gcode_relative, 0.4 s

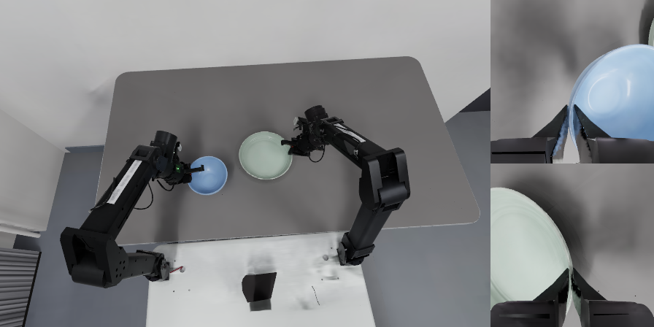R 374 -167 40, 12 41 -91, -2 -91 -41, 3. L 276 197 106, 14 -26 -95, -1 -96 26, 4. Camera -33 27 918, 39 -2 -92, -7 -100 -1

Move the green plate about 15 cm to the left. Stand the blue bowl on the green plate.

T1 G91 G1 X0.0 Y24.4 Z-8.7 A-0.6 B-0.2 C0.2 S0.0
T2 G91 G1 X21.4 Y-37.4 Z0.0 A0.0 B0.0 C0.0 S0.0
